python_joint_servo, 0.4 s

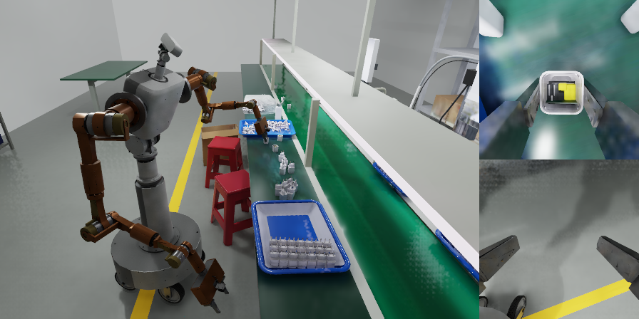R joints 115 -88 -68 -78 11 51 -7, 605 -443 -189, 49 -2 -87, -1 -100 1, 84. L joints 81 64 -116 -104 -37 78 1, 511 738 38, 37 -2 -93, -4 -100 0, 34. Base. Head 48 45. Camera 914 -1173 857, -27 85 -45, 95 30 0
right.servo_j([2.003, -1.539, -1.195, -1.358, 0.190, 0.891, -0.124])
right.gripper.move(0.084)
left.servo_j([1.419, 1.113, -2.028, -1.810, -0.653, 1.360, 0.018])
left.gripper.move(0.034)
base.move(0.000, 0.000, 0.000)
head.move(0.836, 0.785)

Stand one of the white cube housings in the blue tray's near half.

left.servo_j([1.443, 1.041, -2.124, -1.854, -0.719, 1.448, -0.049])
left.gripper.move(0.000)
head.move(0.834, 0.784)
